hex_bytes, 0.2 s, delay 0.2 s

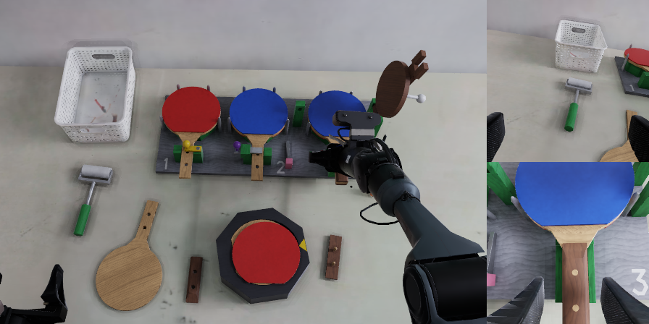R 204 853 459, -3 83 56, 100 7 -4, 43. L -355 777 193, -1 29 96, 99 -11 5, 100. Camera 946, 0 89 46, 100 0 0

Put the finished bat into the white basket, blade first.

7F88178517FA7FD7F98EF800800800800800800000
